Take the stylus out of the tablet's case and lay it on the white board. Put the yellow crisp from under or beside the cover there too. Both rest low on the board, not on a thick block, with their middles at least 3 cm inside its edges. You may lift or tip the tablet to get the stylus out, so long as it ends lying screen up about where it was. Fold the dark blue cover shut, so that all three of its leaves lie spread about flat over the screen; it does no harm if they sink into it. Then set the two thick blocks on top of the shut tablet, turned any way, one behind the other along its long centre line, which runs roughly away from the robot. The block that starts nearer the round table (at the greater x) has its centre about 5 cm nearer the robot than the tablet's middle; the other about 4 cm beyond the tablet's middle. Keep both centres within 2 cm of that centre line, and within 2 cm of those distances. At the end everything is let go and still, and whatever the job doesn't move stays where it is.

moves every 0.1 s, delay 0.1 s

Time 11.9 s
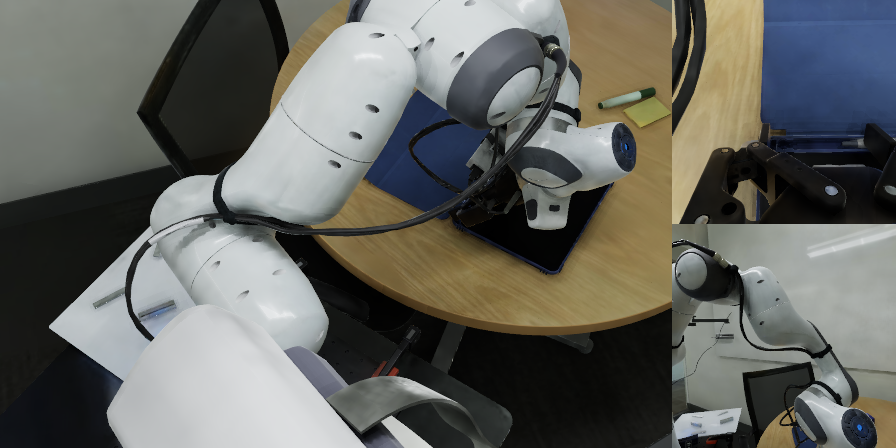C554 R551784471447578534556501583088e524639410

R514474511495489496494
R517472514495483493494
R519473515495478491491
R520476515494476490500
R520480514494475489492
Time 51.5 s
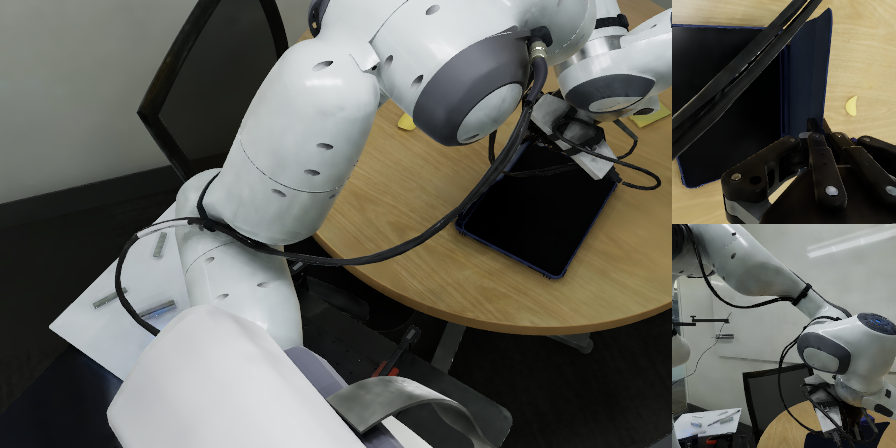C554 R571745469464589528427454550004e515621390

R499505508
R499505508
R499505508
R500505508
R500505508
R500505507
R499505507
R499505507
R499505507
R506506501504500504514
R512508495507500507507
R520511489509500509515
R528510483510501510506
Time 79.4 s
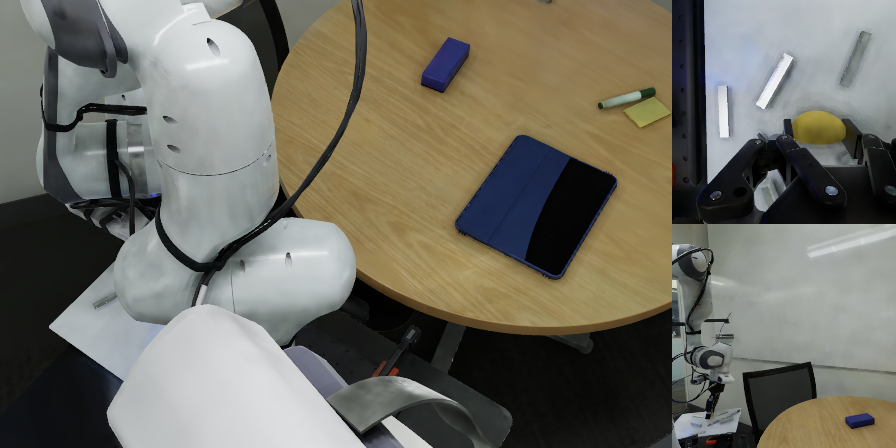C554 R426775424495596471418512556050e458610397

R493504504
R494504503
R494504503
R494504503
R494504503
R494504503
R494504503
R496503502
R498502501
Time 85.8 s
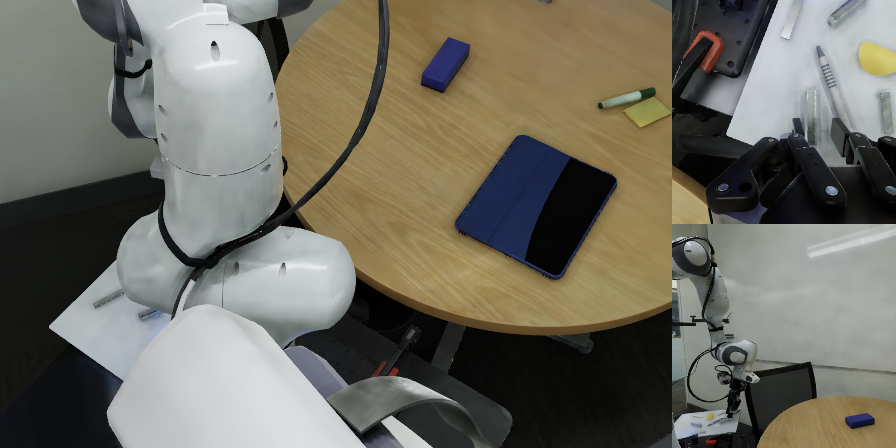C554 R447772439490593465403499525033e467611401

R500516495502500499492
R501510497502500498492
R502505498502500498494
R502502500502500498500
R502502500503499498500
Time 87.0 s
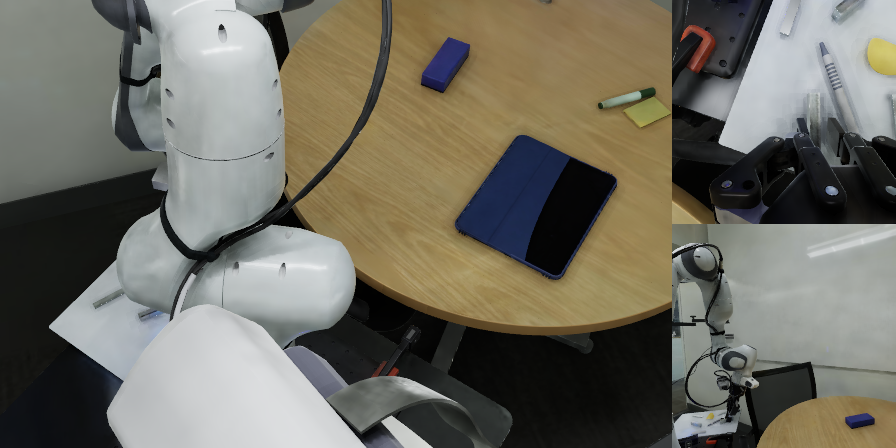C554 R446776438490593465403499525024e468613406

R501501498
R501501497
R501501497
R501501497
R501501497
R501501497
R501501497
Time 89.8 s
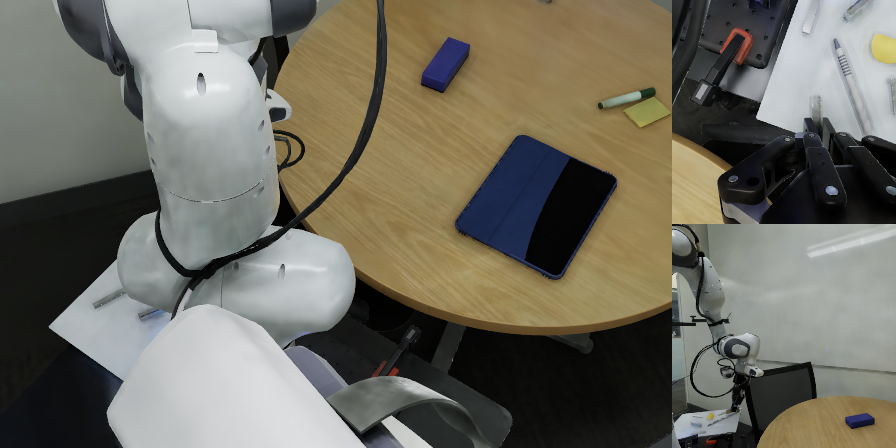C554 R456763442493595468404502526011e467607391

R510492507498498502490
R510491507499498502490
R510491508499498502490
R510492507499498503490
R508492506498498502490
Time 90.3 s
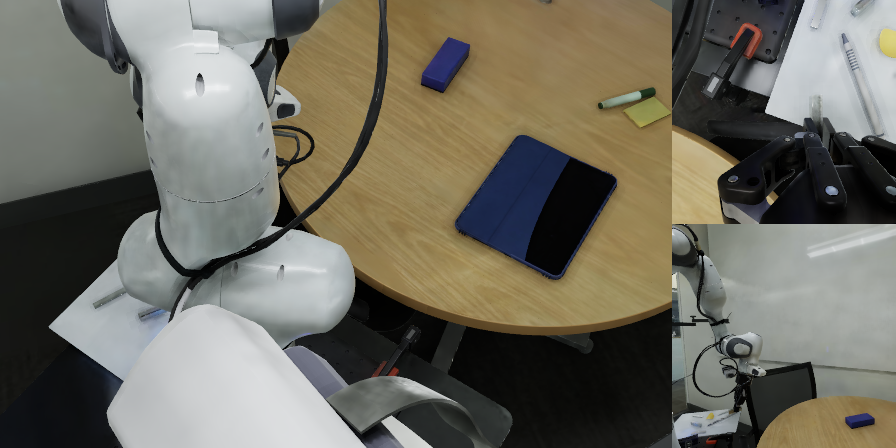C554 R459762443493595468404501526011e468607391

R506493504498498502490
R503493503498499502490
R502494503
R502494503
R502494503
R502494503
R502494503
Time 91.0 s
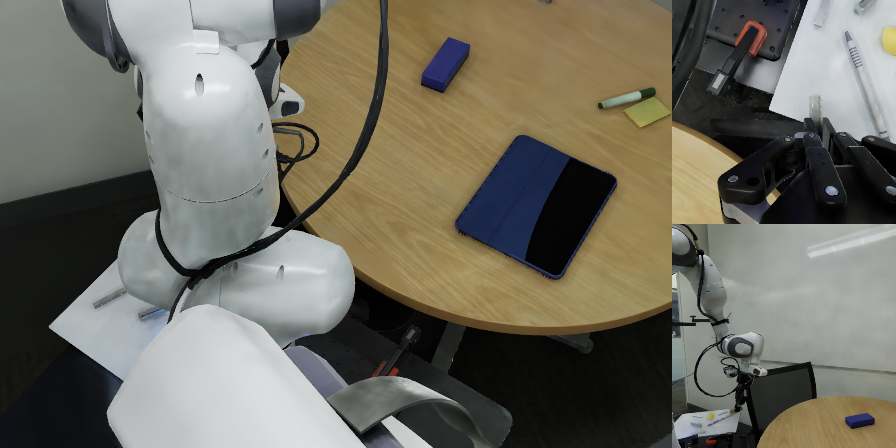C554 R460762444493594467403502526011e468607391

R501495503
R500496502
R498498501
R497499500
R497499499
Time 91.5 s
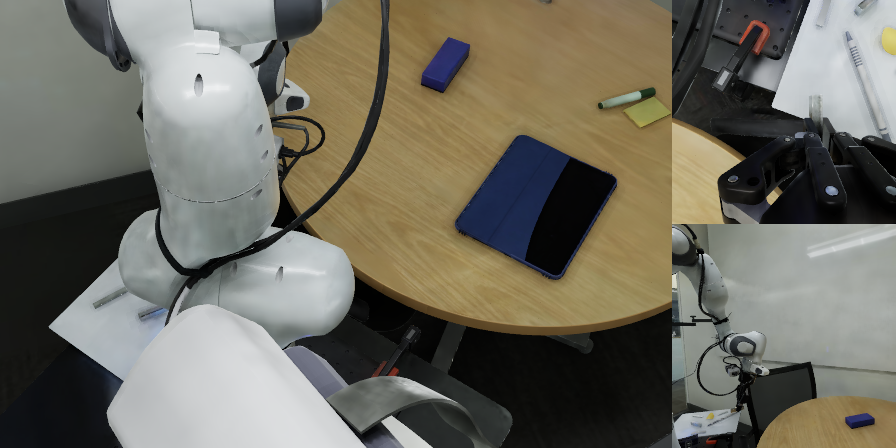C554 R461760445492594467403501526011e469607391

R497500499
R497500499
R497500499
R497500499
R497500499
R497500499
R497500499
R498500500
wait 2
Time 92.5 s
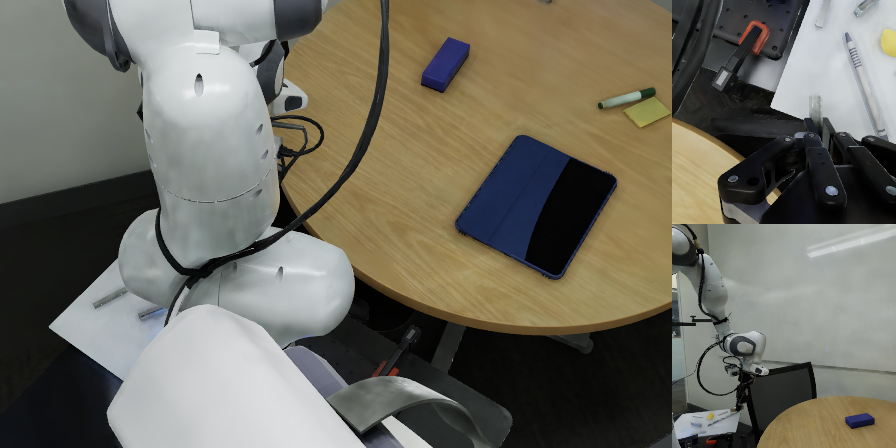C554 R460760444492594466403501525011e469607391

hold
R513499505
R527498510
R540498515
R535499513
R538500514
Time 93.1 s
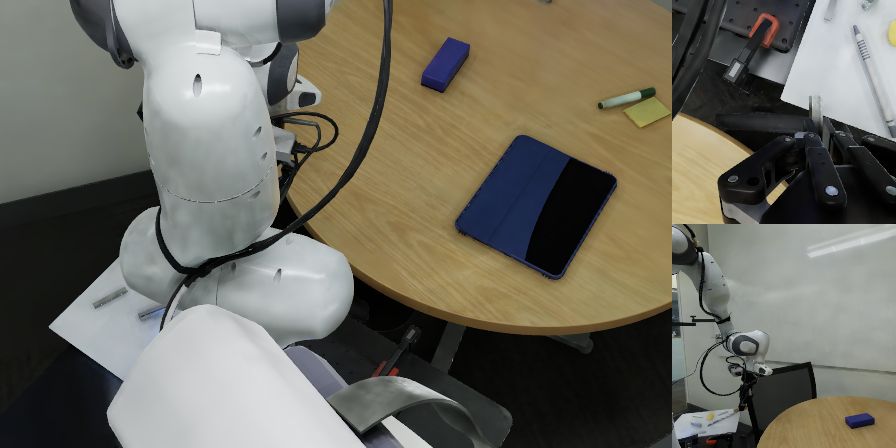C554 R468759447490594468404499526011e471607391

R540502514
R545503517
R536504513
R538505513
R541506513
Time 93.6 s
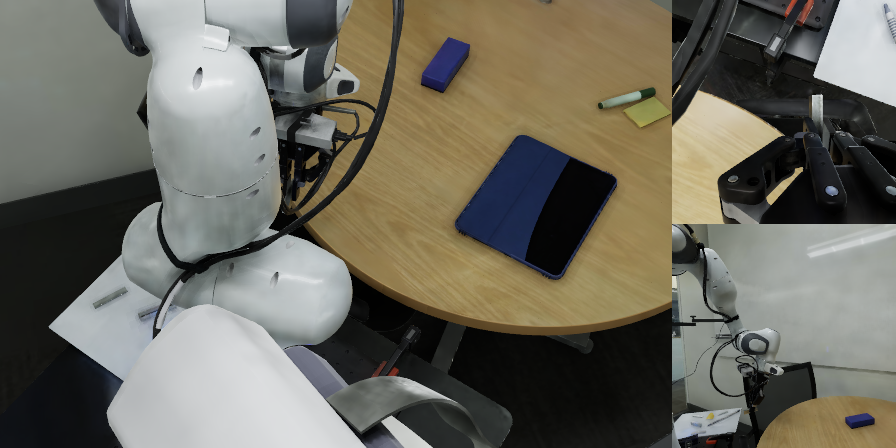C554 R479758451490594468404499527011e474608393

R547505514
R538506511
R540507510
R542508509
R548508510
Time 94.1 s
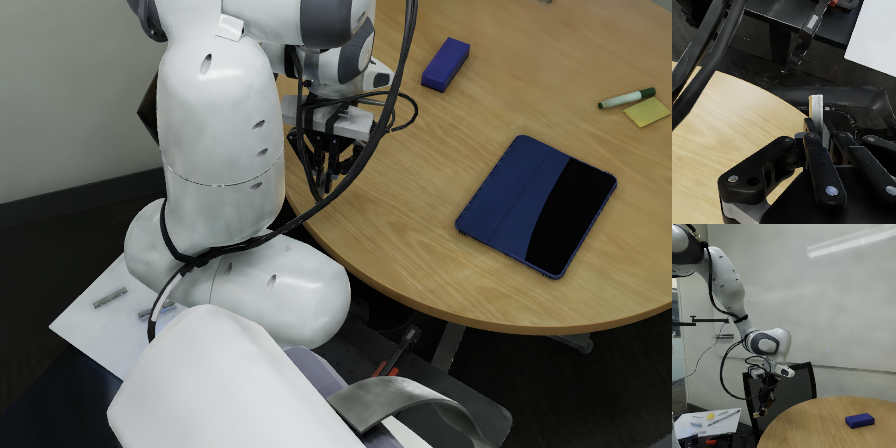C554 R494758455490594468404499527011e479609397

R539507508
R541508506
R543509505
R549509505
R540509504
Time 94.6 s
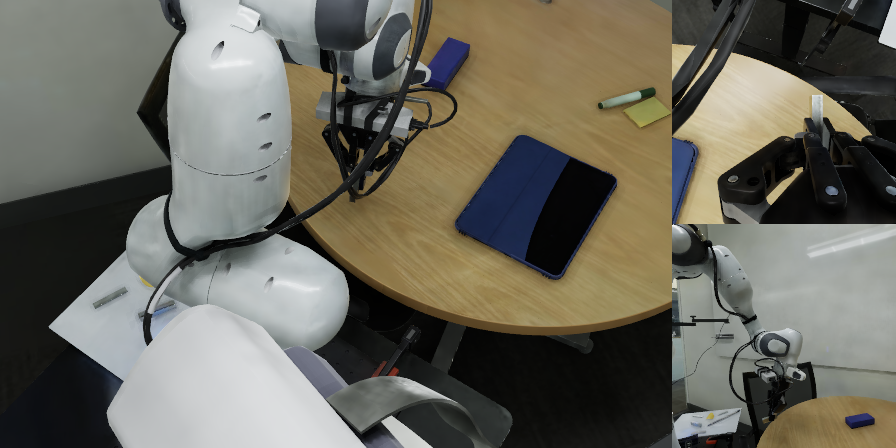C554 R506758457490594468404498527011e483611400

R542510503
R544511502
R550511501499498499490
R540510501
R542511500498498499490
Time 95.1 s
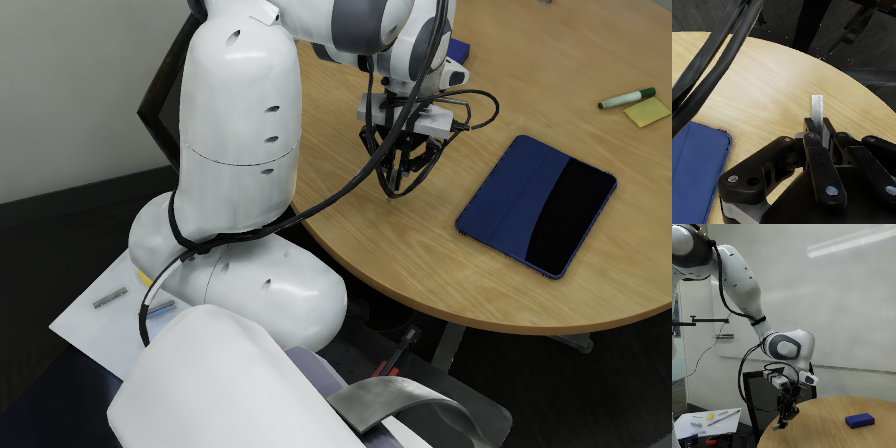C554 R522760457489594469404498527011e489614403

R544511500498498498490
R550511500498498498490
R541510500498498498490
R543511500498498498490
R545512500498498498490
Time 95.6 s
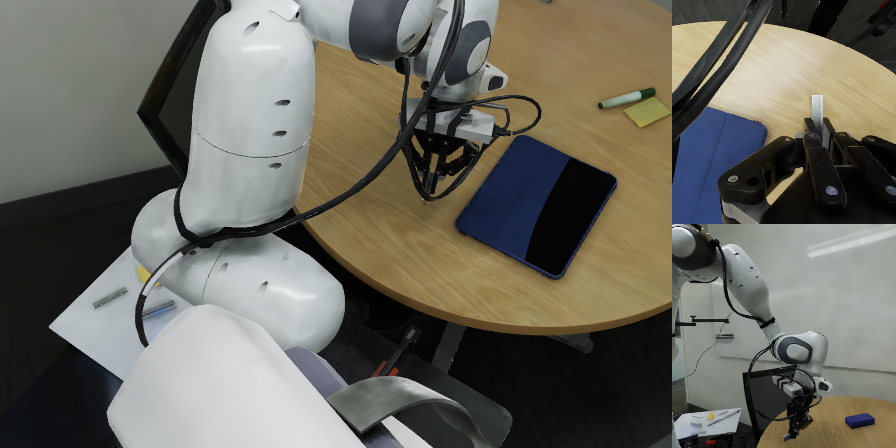C554 R536761457489594469404498527011e495617405

R551512500498498498490
R541511500497498498490
R543512499497498498490
R545512500497498498490
R551512500498498498490
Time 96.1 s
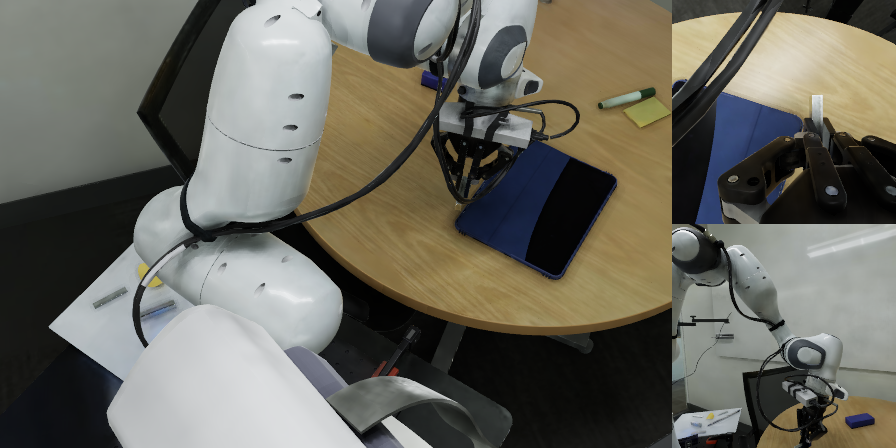C554 R549763456489594469404498527010e501620408

R542511500498498498490
R544513499498498498490
R546515500497498498490
R547515501497498498490
R547523503497498498490
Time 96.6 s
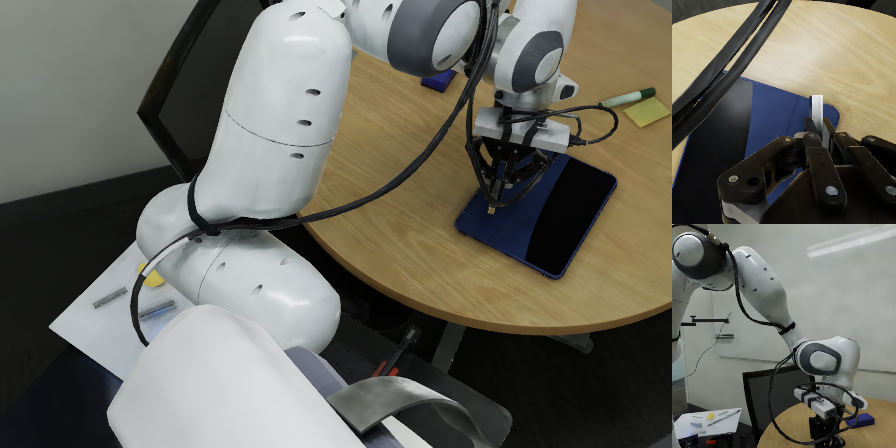C554 R564765456489595469404498527010e507626411

R543529504497498498490
R534529504497498498490
R527530505497498498490
R522528505497497498490
R520524505497497498490
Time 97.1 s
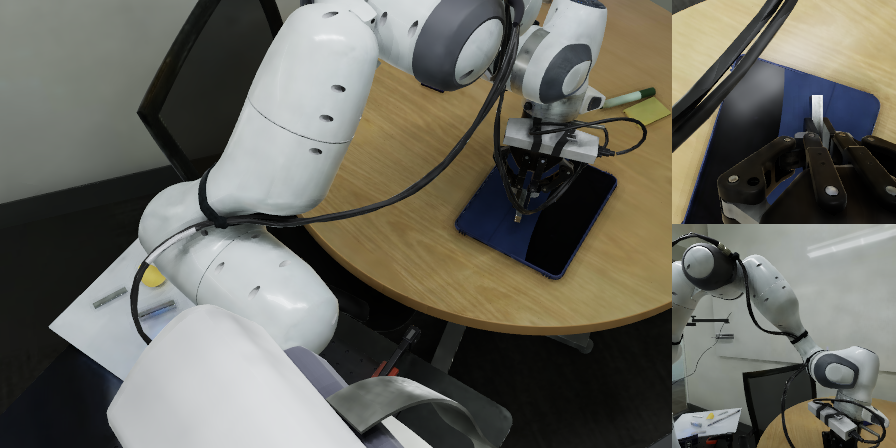C554 R573772457488594469404497527010e514633414

R516522504498498497490
R514520502498498497490
R512518501498498497490
R511515501498498497490
R510515502499498497490
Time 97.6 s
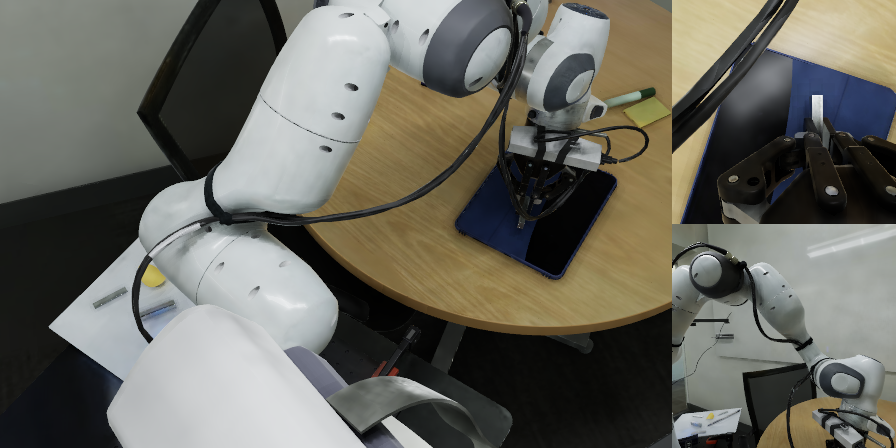C554 R575777457488594468404497527010e516637417

R510515502499498497490
R510516501499498496490
R510516502499498496490
R510514502499498496490
R510511502499498496490
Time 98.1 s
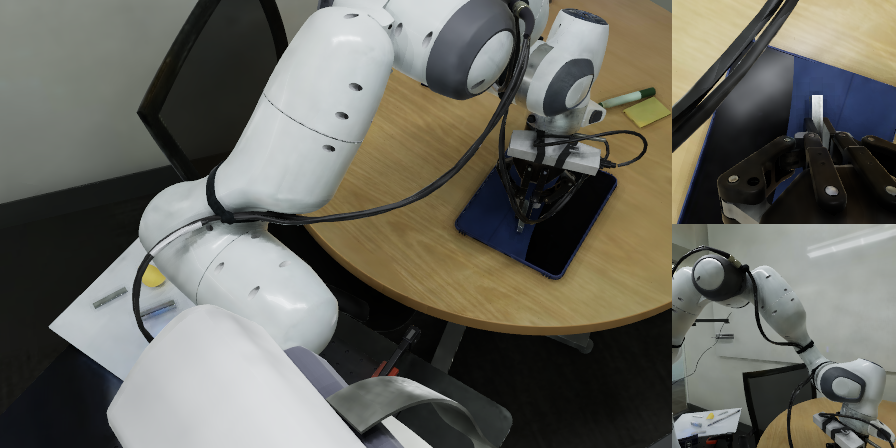C554 R575780457487594468404496527010e517639417

R510509502499498496490
R510508502499498496490
R510508502499498496490
R509508501499498496490
R509508501499498496490
R509508501499498496490
R509508501499498496490
R509508501499498496490
R508508501499498497490
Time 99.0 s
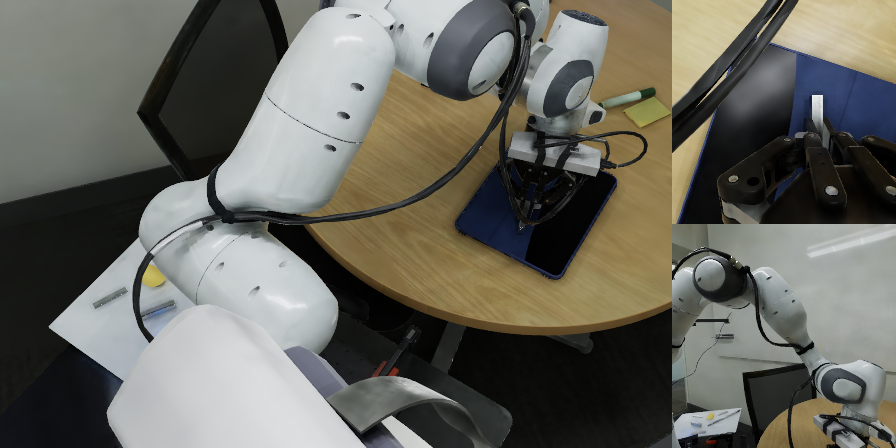C554 R576780457489594468403497526010e517639418

R505506501
R503503501
R502501502
R501499502
R501499501
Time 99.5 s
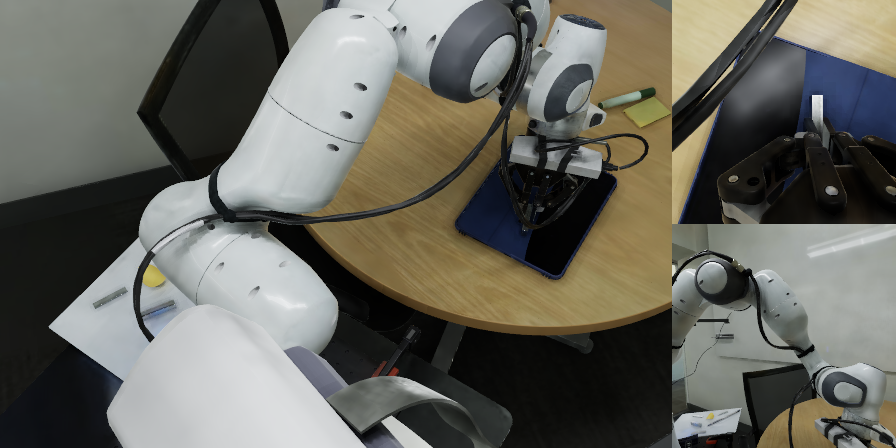C554 R577782457490594467403498525010e518641418

hold
hold
R500499501499500499518
R500499501499501499518
R500500501500501499517
R500500500500501499509
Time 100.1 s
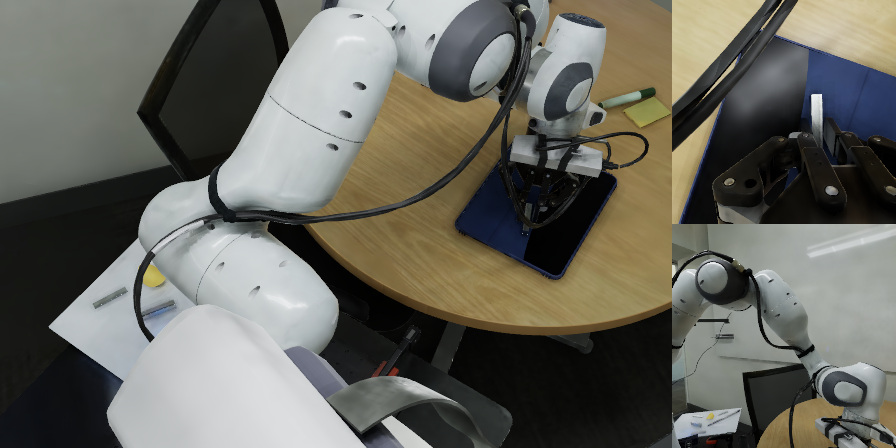C554 R577782458491594467403499524028e518641419

hold
hold
hold
hold
hold
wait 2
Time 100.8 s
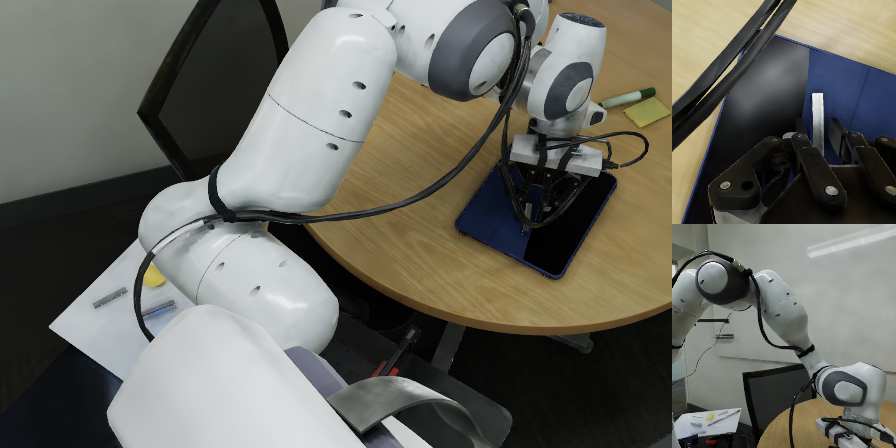C554 R578782458491594467403500525028e518640419

R499486500
R499471500
R486459500500498500500
R471450499499497501500
R454457497499496501506
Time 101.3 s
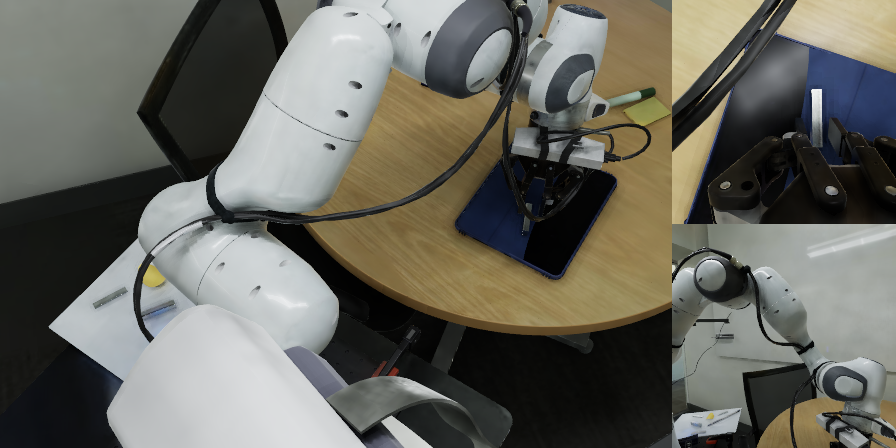C554 R578777459492594468403501525028e516638418

R444467494499495501506
R439477492499495501500
R450485490499496501500
R453487491500496501500
R453488492501495501500
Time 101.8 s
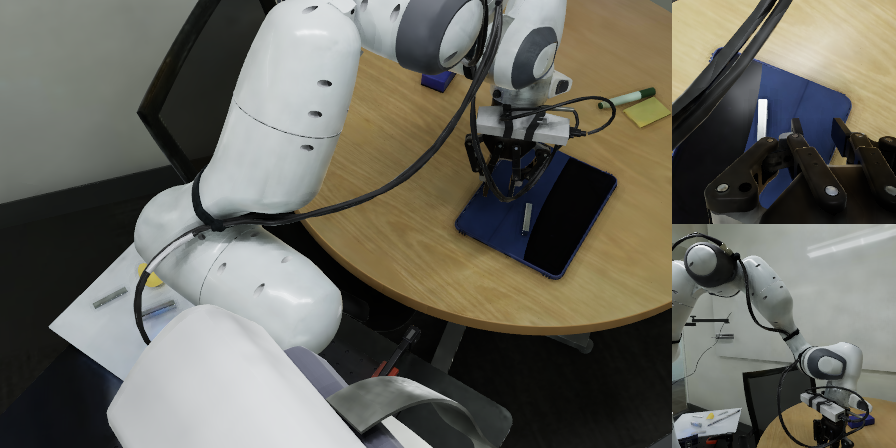C554 R560769460494594466402501519034e506628415

R449487493501495501500
R457488494501496500500
R456486494501496500507
R455486494501495500507
R450486494501495500506
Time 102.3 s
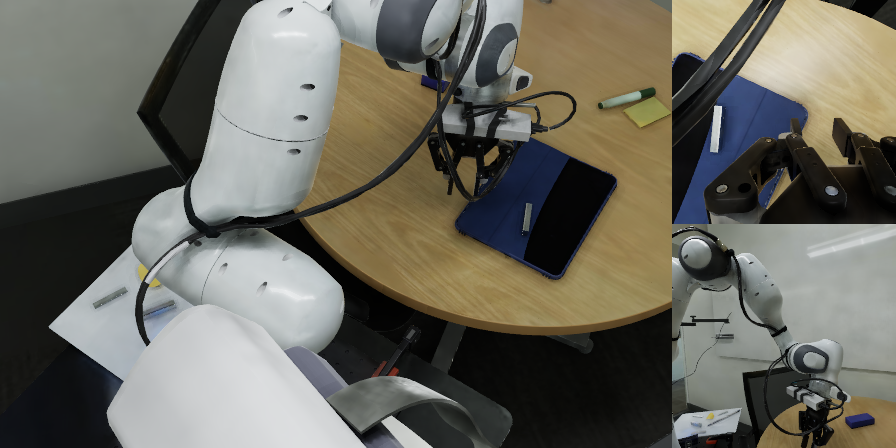C554 R547767460495594465401500514039e500623412

R459487494501496500500
R457487494501495500500
R456487494501495500500
R452487494501495500500
R460488494501496499500
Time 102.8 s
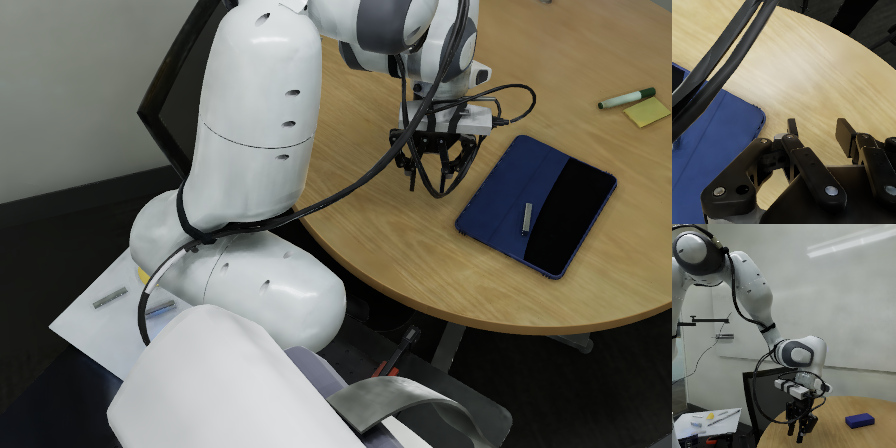C554 R530765460496594465400499508043e493618409

R458488493501496499508
R457488492501495499508
R452488492501494500505
R461489492501495500500
R460489491501496500504
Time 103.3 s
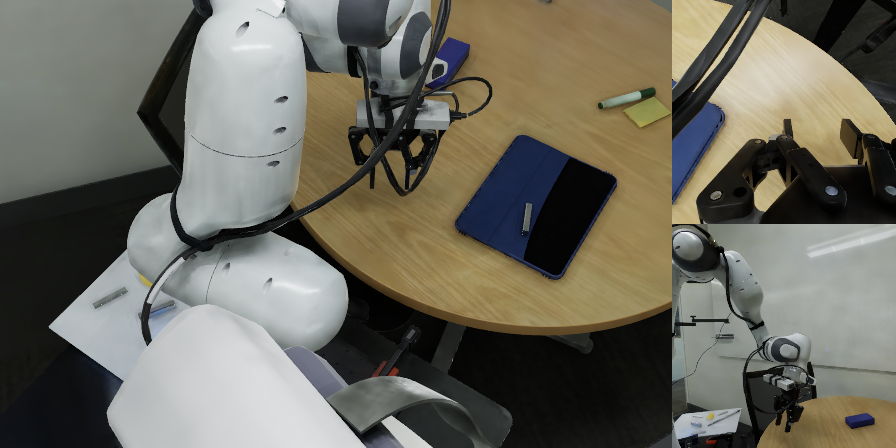C554 R515763460499594465400500502050e487614406

R458489490501496500500
R452490488501495500500
R459490490501496500500
R458491488502496501505
R457491486502496501505
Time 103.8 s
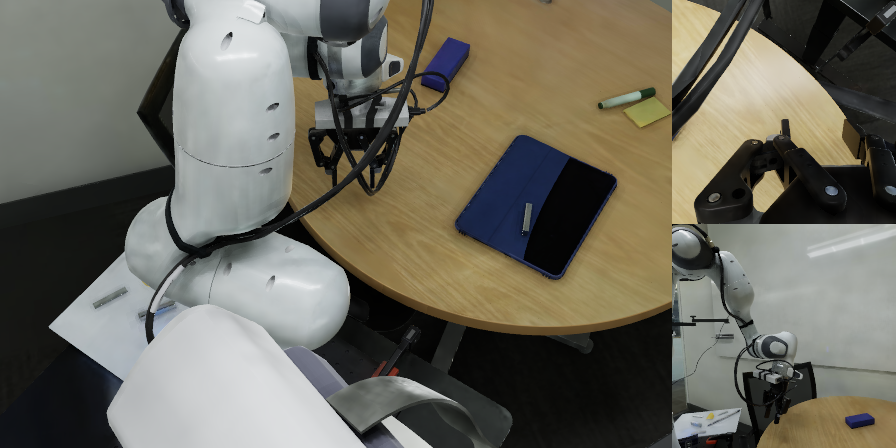C554 R501761458503594465400501495056e481612402

R452492484501496501500
R460492485501497501500
R459493484501497501500
R458493483501496501500
R454494480501495501500
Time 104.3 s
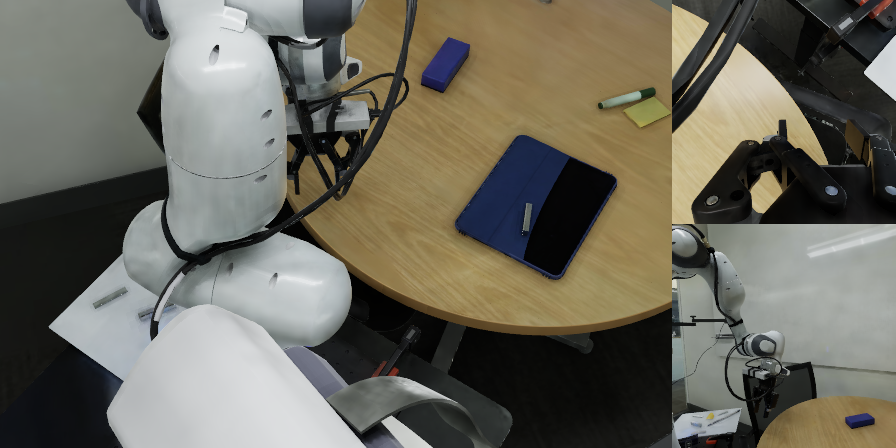C554 R487760454504594465401500489060e476610399

R462494483501496501500
R462494481501496501509
R461495480501496501509
R456496478501496501507
R464496481501497500500
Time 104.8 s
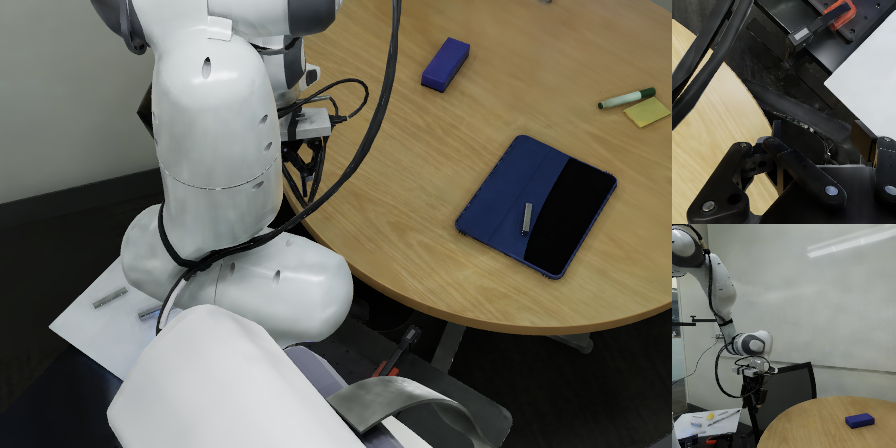C554 R472760449506594465402500482069e471608395

R463496480501496500505
R463495480501496500505
R458496478501495501500
R466496481501496501500
R466497479501496500500
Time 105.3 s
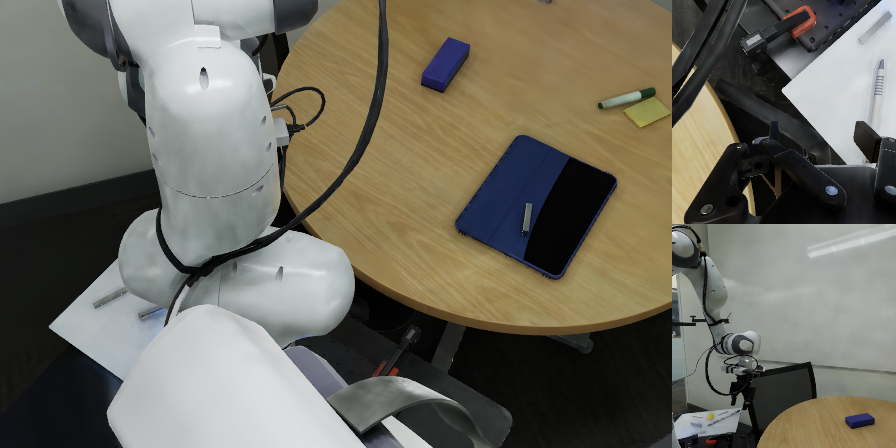C554 R457760444508594466403500476074e467607392

R466498477501496500500
R461499473501495500500
R470499478501496500500
R472500474501496500506
R473502471501495500506
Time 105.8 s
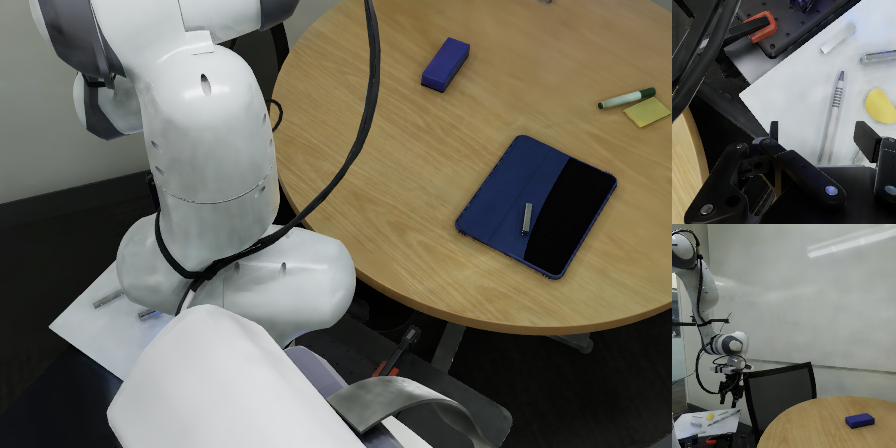C554 R444761437511594467405500469075e462607389

R470504467501495500500
R470506462501494500500
R473508459501494500500
R478508461501494500500
R488505471501496500500
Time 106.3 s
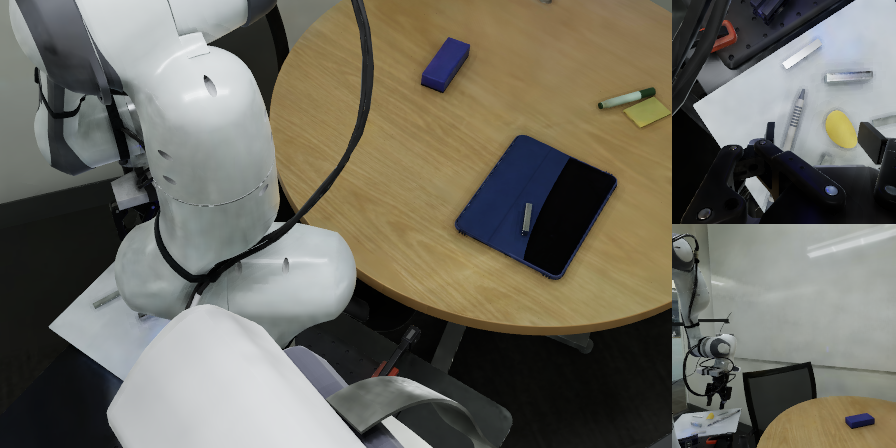C554 R432764425513594468408499461080e459607386

R492504476
R494503479501498500500
R494503480
R494503481501498500500
R495502483
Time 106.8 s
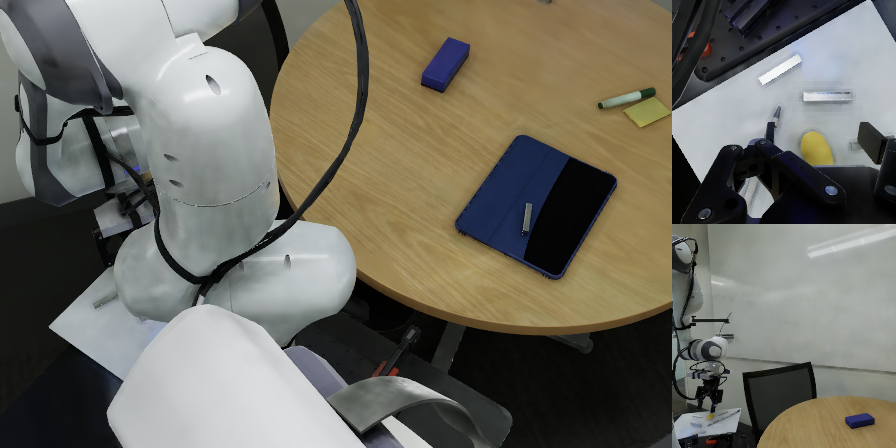C554 R429767418514594469409499458080e457607385

R496501486
R497501487500499500500
R498501488
R498502487
R497502487501499500500
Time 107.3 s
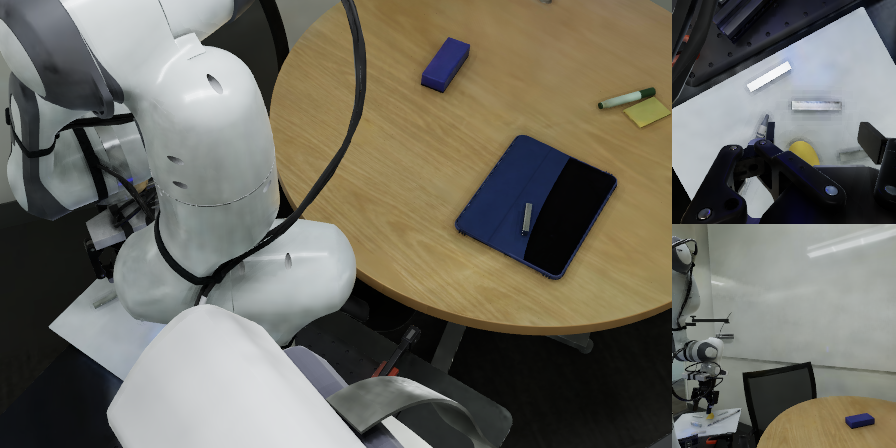C554 R427767415515594469410499456080e456607384

R498502489
R499501492
R501500494
R501500495
R502500495
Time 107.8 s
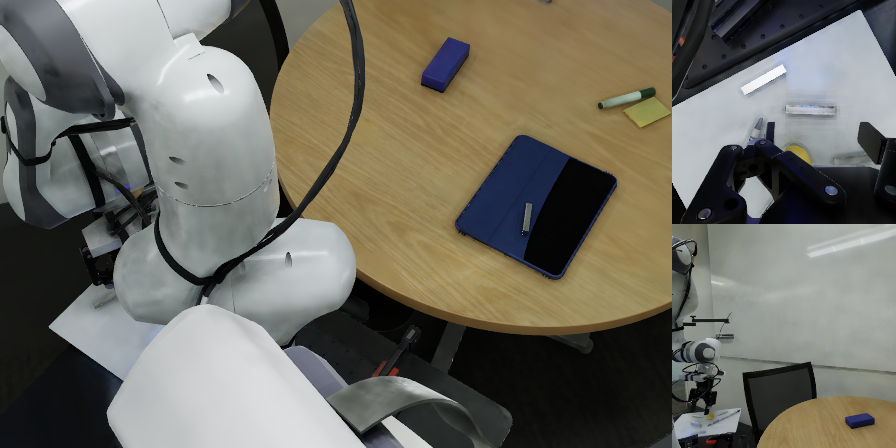C554 R426768413515594470411500454080e456607384

R502500495
R502500495
R501499495
R501499495
R502499497
R502499498
R502499498
R502499498
R502499498
R502499498
R502499498
R502499499
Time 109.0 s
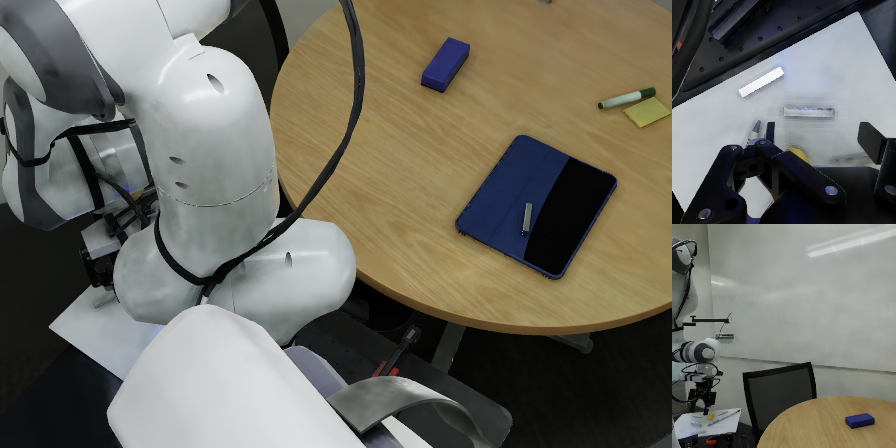C554 R426768412515594469411499455080e456607384

R503499500
R502499501
R502499501
hold
hold
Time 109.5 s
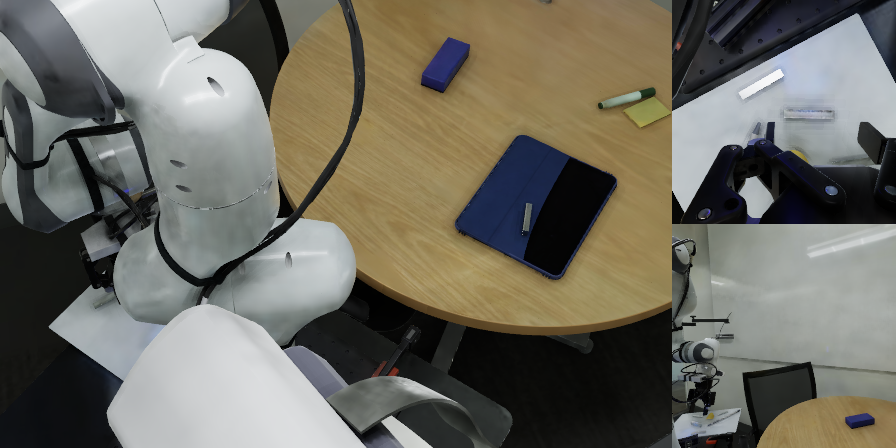C554 R426768412515594470410500455080e456607383

hold
hold
hold
hold
hold
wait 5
